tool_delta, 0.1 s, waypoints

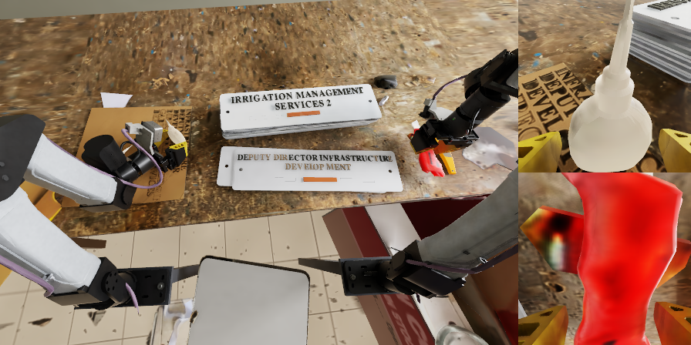R 481 516 273, -3 98 -17, 100 4 4, 55. L -242 527 311, 56 30 78, 82 -6 -57, 66. Camera 557, 1 93 37, 100 -1 0

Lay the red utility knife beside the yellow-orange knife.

R498500519500497497494 L501500500500501500501
